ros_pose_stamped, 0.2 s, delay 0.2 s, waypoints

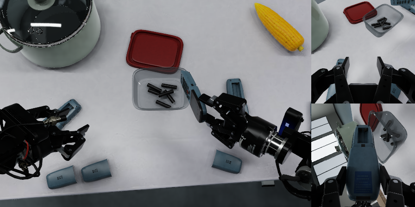R 378 -88 137, 55 78 -31, -46 -3 -89, 53. L 344 204 121, 55 -45 -71, -63 -78 0, 59. Camera 147 11 877, 30 1 -95, 2 -100 -1
right_pose: {position: {x: 0.3781, y: -0.0877, z: 0.1373}, orientation: {x: -0.713, y: 0.383, z: -0.073, w: 0.583}}
right_gripper: {position: 0.0526}
left_pose: {position: {x: 0.3438, y: 0.2043, z: 0.1212}, orientation: {x: 0.871, y: -0.309, z: 0.360, w: 0.129}}
left_gripper: {position: 0.0593}

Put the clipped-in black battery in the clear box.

right_pose: {position: {x: 0.3721, y: -0.1382, z: 0.1386}, orientation: {x: -0.781, y: 0.315, z: -0.170, w: 0.512}}
right_gripper: {position: 0.0127}
left_pose: {position: {x: 0.3433, y: 0.2043, z: 0.1212}, orientation: {x: 0.871, y: -0.309, z: 0.360, w: 0.129}}
left_gripper: {position: 0.0604}
